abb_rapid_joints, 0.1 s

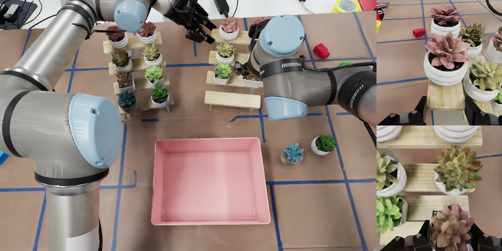R joints 96 -73 109 -148 -96 14, 618 -203 159, 37 -6 -93, -16 -99 0, 52. L joints -99 -146 -45 -79 40 91, 778 -81 178, -12 -76 -64, -99 15 0, 51. Camera 165 -18 802, 41 3 -91, -1 -100 -4
T_ROB_R: MoveAbsJ [96.1,-73.3,109.2,-147.9,-95.8,13.9], vmax, fine, tool0;
T_ROB_R: g_MoveTo 52.1;
T_ROB_L: MoveAbsJ [-98.5,-146.2,-45.5,-78.8,40.1,91.0], vmax, fine, tool0;
T_ROB_L: g_MoveTo 51.4;

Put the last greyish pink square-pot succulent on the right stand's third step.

T_ROB_R: MoveAbsJ [95.9,-72.9,109.1,-148.0,-95.9,13.6], vmax, fine, tool0;
T_ROB_R: g_MoveTo 13.3;
T_ROB_L: g_MoveTo 11.3;
